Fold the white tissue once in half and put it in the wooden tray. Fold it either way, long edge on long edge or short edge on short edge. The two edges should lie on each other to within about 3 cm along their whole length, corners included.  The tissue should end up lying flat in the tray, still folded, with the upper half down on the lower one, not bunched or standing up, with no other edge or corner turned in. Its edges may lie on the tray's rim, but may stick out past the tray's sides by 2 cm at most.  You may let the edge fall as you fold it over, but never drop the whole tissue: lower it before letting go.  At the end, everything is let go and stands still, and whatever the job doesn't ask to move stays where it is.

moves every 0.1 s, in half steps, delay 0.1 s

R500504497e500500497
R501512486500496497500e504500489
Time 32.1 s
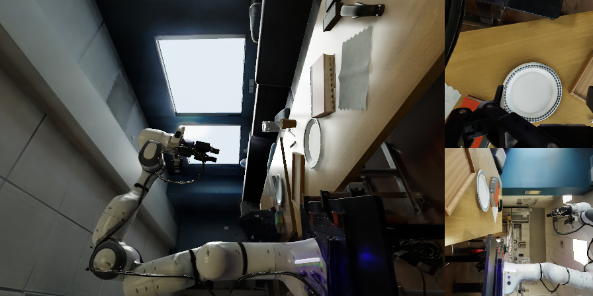C498 R757488276505596526586483548088e692404359

R500528470499492493500e510500478
R502546451498484489500e515500463
R500566431497480484500e520500447
R495584416495476483500e524502434
R491600404494472481500e529506421
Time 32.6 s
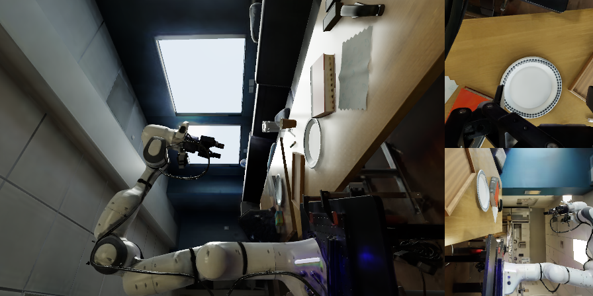C498 R757494269507597524582480554088e694404355

R484614397493468480500e532510413
R476626391490464480500e533516404
R465638387487462479500e535522400
R452648388484460482500e534528396
R440654393482460486500e532534394
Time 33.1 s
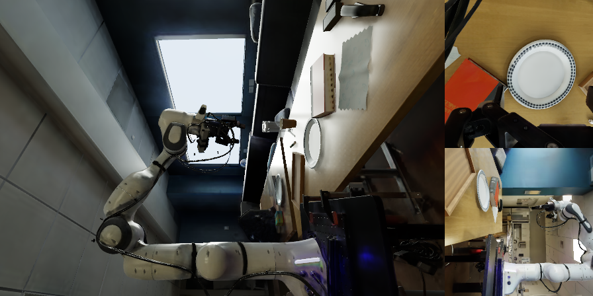C498 R753514252513597521568476570088e699406341

R427658399481458490500e531540396
R415660407481458493500e528546396
R405658416480456496500e526550400
R396654427479456500500e523554405
R391644436480458504500e520556411
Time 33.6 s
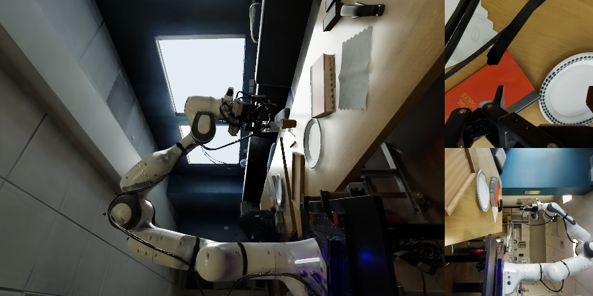C498 R736547233513598512544484588088e705414320

R388634449483458507500e517556419
R392620459484460509500e513554427
R397606468485462510500e511552437
R407590473487466509500e509546447
R419572481489472509500e507540457
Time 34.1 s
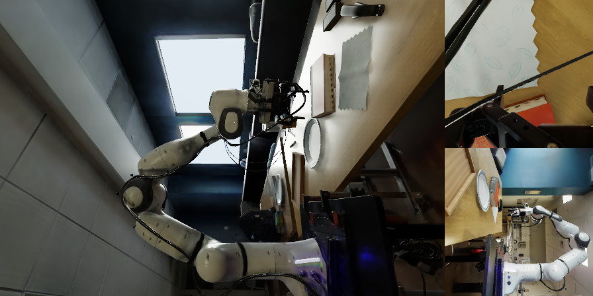C498 R715572225505600504521495598088e708424306

R437552486491478508500e506530468
R457532487494484505500e503520479
R478514490496490501500e501510489
R491502489496494498500
R495496488
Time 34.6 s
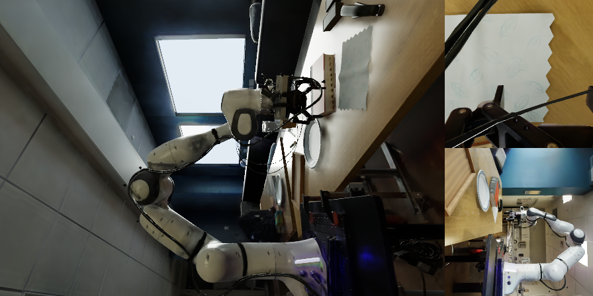C498 R705581224499600502510498599088e709429300

R496496490
R496496490
R495496491
R495496491
R495496491
R495496491
R495496491
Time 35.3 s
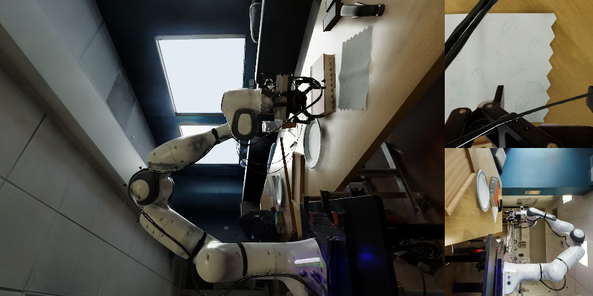C498 R705581224500600501509499600088e709429300

R496496493
R499498496
hold
hold
R504498499
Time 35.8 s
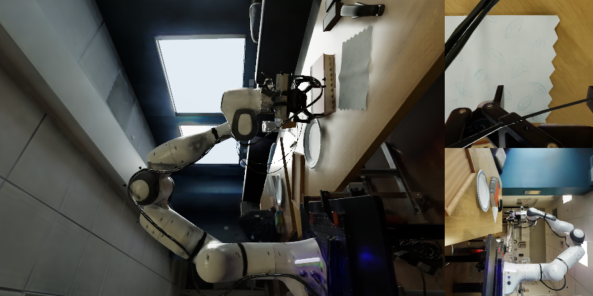C498 R704581223500600500509500600088e708429300

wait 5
R512522514500500500468
R521542524500500500468
R522566531500500500460
R516578531501500502467
R507572526500498503477
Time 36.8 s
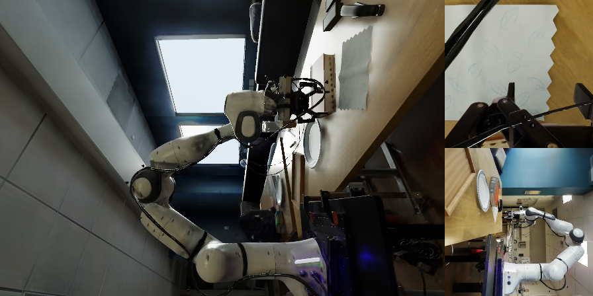C498 R708585225501600500509500600061e710431299

R498564515500500503486
R495552507
R494544502
R495536497
R495532494
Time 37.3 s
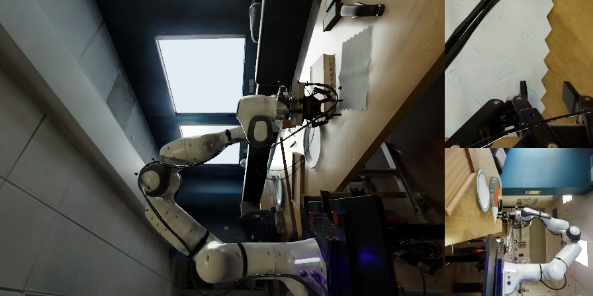C498 R709594229500600500509500600042e711436294

R496530493
R498530494
R498528494
R499528496
R499526496
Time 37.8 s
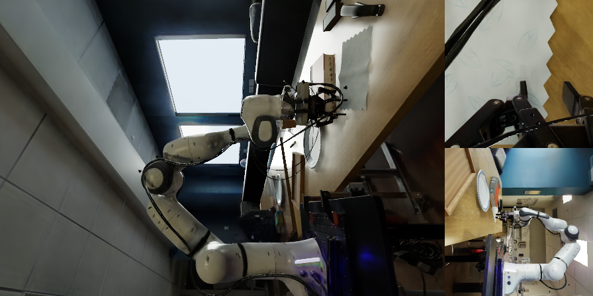C498 R709598228500600500509500600042e711439292

R497520497
R496516495
R496512495
R496510495
R497510497
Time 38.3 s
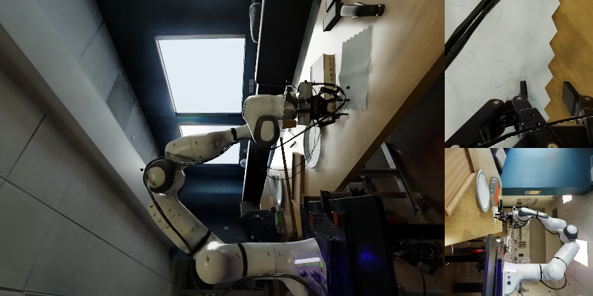C498 R709600228500600500509500600042e711440291

R497512497
R499510498
R499508498
R499506498
hold
hold
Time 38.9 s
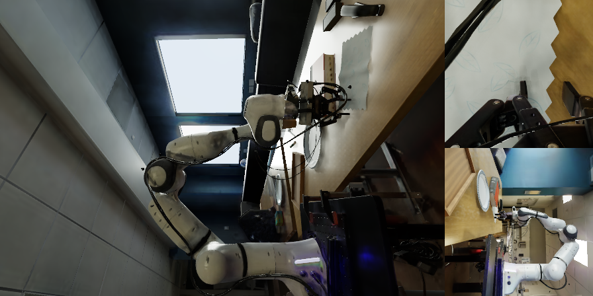C498 R709601228500600500509500600042e711441291

hold
R499502498500498500460
R500502500500498500460
R500502500500500500461
R500502500500500500471
R500500500500500500481
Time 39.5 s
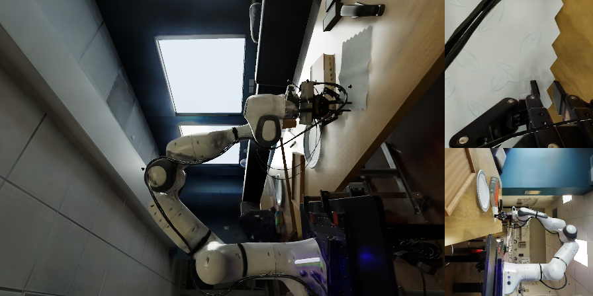C498 R708601228500600500508500600015e711441290

R500500500500500500490
R500500500500500500492
R500500500500500500492
R500500500500500500492
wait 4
R497470476
R495440451
R492404427
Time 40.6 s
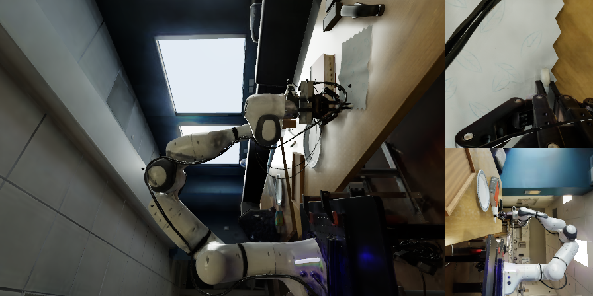C498 R709601227500600500508500600009e711441290

R488376414
R490358413
R491350414
R492348427505502503492
R491350439507504505492
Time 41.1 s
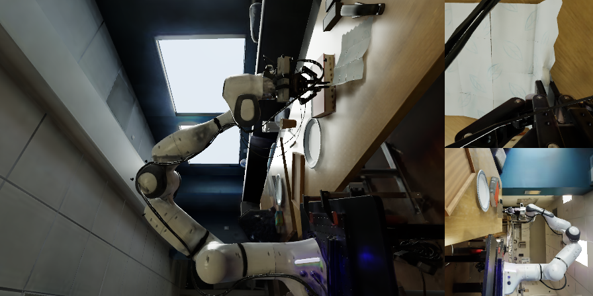C498 R707579208502600498506502600009e709435295

R493346456505504506492
R495342470505506506492
R502336493505504506492
R509332511505502506492
R523334533505494506492
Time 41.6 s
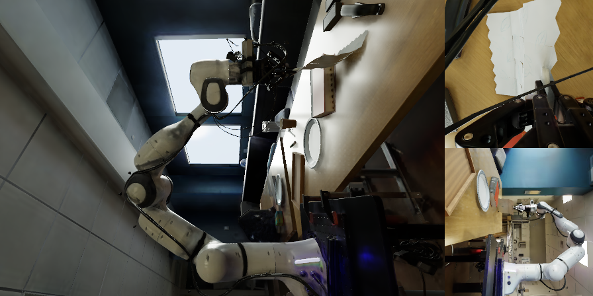C498 R707551197503600497506502600009e706427302

R534338550505488506492
R545374567505486506492
R552408577505486506492
R554438586505486506492
R539464580505490506492
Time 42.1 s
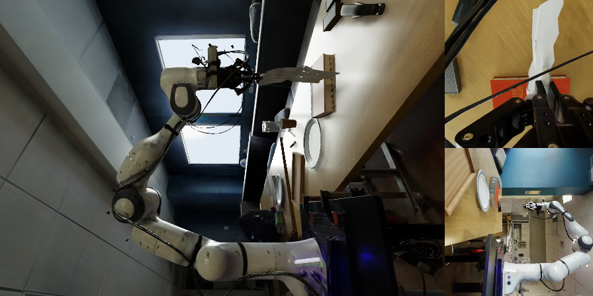C498 R716526201503600497494503600009e705417314

R541476583505490506492
R545478588505488506492
R555478593505486506492
R544480584504488505492
R546480585504488505492
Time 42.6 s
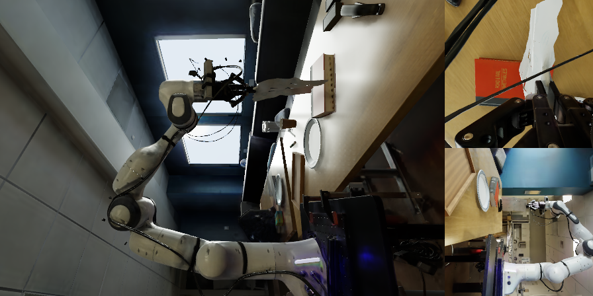C498 R727522211502600499483502598009e704413322

R545482588504486505492
R552482593502482506492
R543486582502486506492
R544486584501484504492
R544488584501482504492
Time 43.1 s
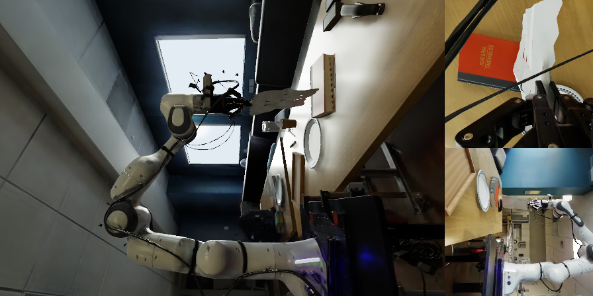C498 R739520221502600499471501596009e704410328

R550488587501478504492
R539490575501482504492
R540492576501480504492
R542494578501476504492
R549494582501474504492
